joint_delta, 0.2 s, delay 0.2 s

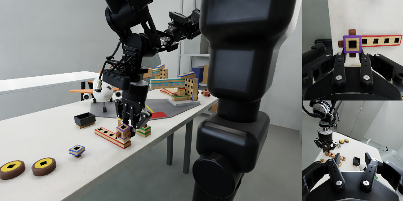R joints 87 -38 -15 93 -118 -23 22, 338 24 304, 7 94 -33, 92 6 39, 61. L joints -86 33 50 -117 -75 33 -22, 232 265 47, 17 7 -98, 98 1 17, 31. Camera -131 587 296, 62 -73 -29, -77 -64 0

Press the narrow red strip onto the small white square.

R500500500500500500500501 L437344512615380555649469
